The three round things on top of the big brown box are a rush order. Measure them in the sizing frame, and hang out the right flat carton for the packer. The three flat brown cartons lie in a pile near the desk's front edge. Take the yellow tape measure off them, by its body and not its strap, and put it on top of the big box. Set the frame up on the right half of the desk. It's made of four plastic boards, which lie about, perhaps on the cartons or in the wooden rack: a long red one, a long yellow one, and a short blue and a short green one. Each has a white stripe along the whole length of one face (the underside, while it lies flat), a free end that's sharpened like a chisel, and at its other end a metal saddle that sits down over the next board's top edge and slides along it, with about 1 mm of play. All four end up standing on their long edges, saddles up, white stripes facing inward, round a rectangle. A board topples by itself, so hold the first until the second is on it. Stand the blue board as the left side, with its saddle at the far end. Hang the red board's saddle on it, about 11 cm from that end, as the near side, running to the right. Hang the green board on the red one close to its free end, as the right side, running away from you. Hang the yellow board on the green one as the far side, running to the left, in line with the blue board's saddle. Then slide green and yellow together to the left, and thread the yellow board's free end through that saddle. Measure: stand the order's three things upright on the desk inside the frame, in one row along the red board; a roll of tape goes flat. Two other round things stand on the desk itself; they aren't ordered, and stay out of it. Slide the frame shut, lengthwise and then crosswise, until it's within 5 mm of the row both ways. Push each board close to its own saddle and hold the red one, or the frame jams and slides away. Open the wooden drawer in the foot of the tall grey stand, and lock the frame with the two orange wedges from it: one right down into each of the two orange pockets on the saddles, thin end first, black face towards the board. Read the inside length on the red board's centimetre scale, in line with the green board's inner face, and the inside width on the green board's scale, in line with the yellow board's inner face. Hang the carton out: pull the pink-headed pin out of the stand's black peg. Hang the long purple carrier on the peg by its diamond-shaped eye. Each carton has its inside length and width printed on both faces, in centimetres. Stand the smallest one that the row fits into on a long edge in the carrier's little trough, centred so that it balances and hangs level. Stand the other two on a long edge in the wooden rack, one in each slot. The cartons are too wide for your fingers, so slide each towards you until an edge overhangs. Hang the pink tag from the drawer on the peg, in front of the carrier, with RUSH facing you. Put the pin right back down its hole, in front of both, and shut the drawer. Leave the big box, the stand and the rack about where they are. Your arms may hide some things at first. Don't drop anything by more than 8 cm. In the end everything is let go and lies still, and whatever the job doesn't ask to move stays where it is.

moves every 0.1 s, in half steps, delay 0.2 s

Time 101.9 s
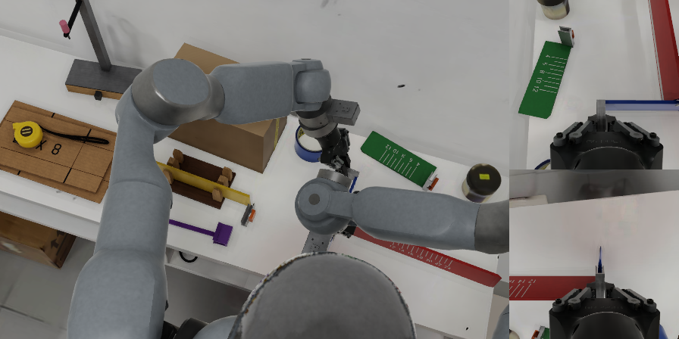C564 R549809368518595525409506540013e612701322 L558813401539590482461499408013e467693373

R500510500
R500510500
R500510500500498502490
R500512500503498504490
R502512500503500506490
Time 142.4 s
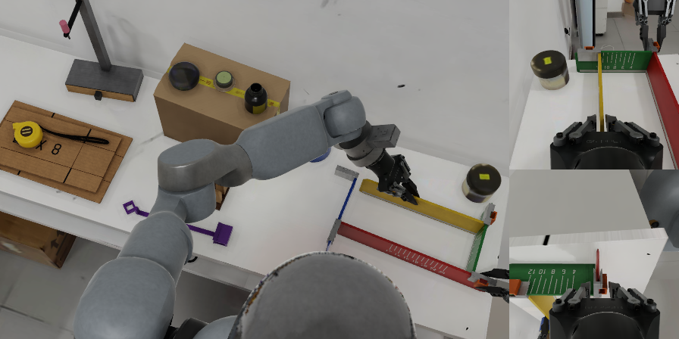C564 R622814340434570528461500408025e655701252 L596814385565571472462499408010e476733357

R500500502500500500480 L498502502500500500495
R500500500500500500480 L498502502500498500495
hold
hold
hold
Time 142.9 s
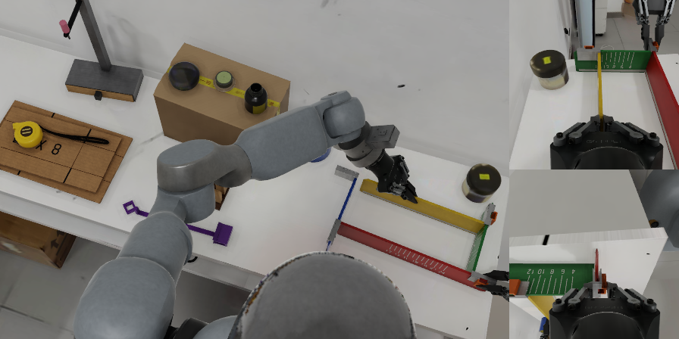C564 R622814340434570528461500408021e655701252 L596814385565571472462499408006e475733357

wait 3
R498498502
L496502503
R494498503 L492502503
R490498504 L491502506
R489498506 L489502506
R489498506 L487502506
R487498506 L485502507
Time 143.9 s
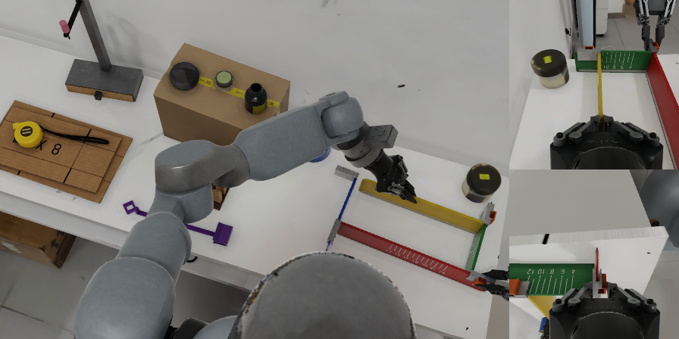C564 R621814340435570528460500408021e655701252 L595814385565570473462499407006e474734357

R487498504 L487502506
R488498504 L487502506
R489498506 L487502506
R489498506 L487502506
R489500506 L487502506
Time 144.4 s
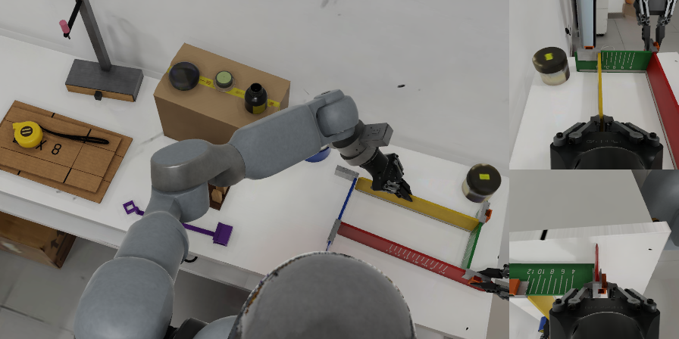C564 R619814341435570528461500408021e655701252 L593814386566570473463499407006e473734358

R489500506 L487502506
R489498506 L487502504
R488498504 L487502504
R488498504 L487502504e493490507
R492500503 L490502504e497490507
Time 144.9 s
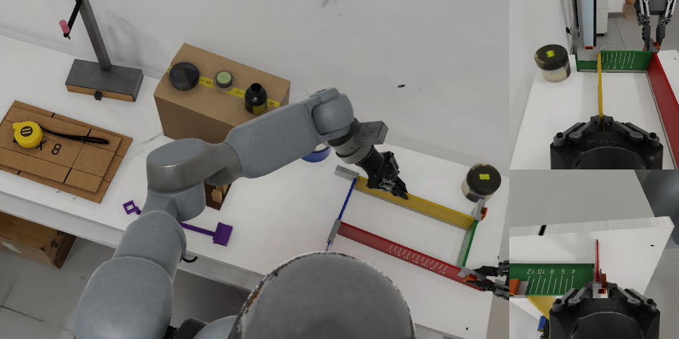C564 R617814342434570528461500408021e655701253 L591814387566570473463499407006e471733358

R494500503 L494502503
L496502503
L496502503
L496502503
L496502503
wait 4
L498500500500502502519
L500500500500502502519
L504498497500500498516
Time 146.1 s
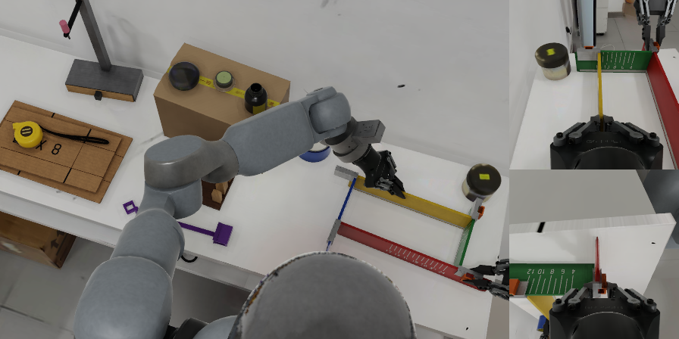C564 R615814343434570528461500408021e655701253 L589814388565571473462499407007e470732359

L509494492500500498505
L509494490
L509494492
L509494494
L507494495
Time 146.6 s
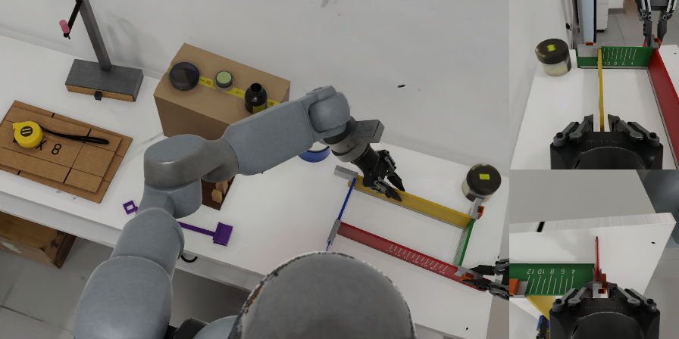C564 R615814343434570528461500408021e655701253 L588815389564572473463499407023e469732359

L507494495
L488472502
L469450509
L450436518502504500540
L450432514506510501540
L449442508511514504540
L448452504513514508535
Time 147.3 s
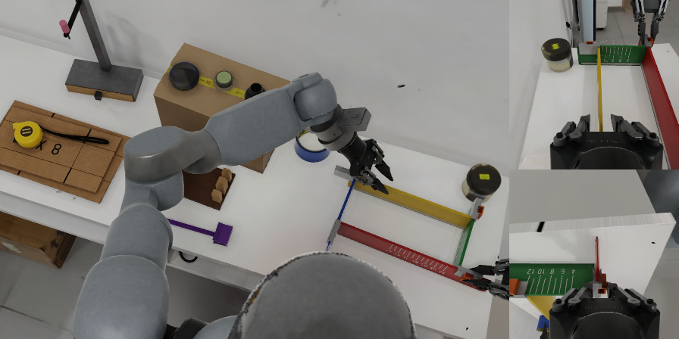C564 R615814343434570528461500408021e655701253 L579808393563573474462499408043e461728361

L450456502513516508523
L473468496509512505512
L469470499509512505500e478488502
L455468497511514508500e470482503
L445458509513514508500
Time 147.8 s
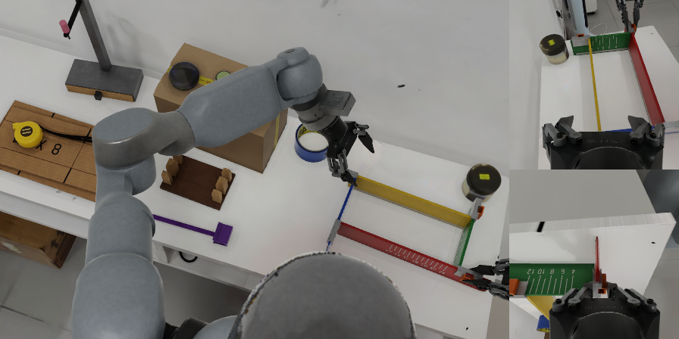C564 R615814343434570528461500408021e655701253 L565799396554581476452506412087e451720364

L470468501509512505500
L471474497509512505500
L453472498511516508500
L440464508514516510500
L468472501509512505500
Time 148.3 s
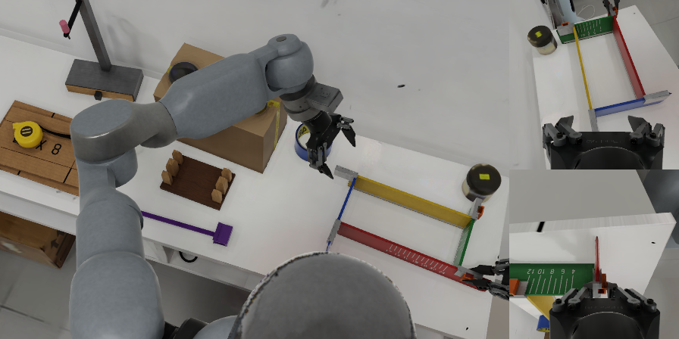C564 R615814343434570528461500408021e655701253 L551793398545587479443510419087e444715365

L469478495509512505500
L451476498511516508500
L440466506513516508500
L467476499509512505500e476464500
L467480497509512505500e476462500
